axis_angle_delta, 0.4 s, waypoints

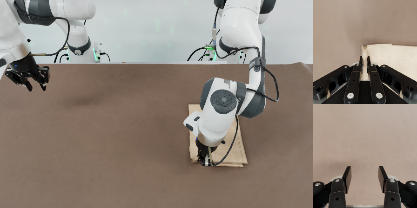R 466 -444 204, 0 1 -100, 4 -100 -1, 46. L 679 150 41, 1 -1 -100, -100 3 -1, 12. Camera 1050 -41 877, -60 3 -80, 3 100 2

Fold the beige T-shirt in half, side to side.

right rotation: -0.74 0.27 0.61 0.4; gripper: 4.6
left position: -5.9 0.8 9.7; rotation: 0.30 0.94 -0.13 0.8; gripper: 0.0
